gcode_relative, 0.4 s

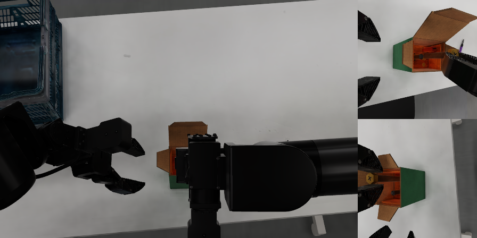R 371 -43 167, 37 -5 -93, 10 100 -1, 20. L 383 80 98, -3 -57 -82, -100 7 -1, 60. Camera 146 19 905, 39 -4 -92, -11 -99 0

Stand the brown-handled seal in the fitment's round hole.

T1 G91 G1 X0.4 Y0.1 Z-1.5 A0.0 B0.0 C0.0 S0.0
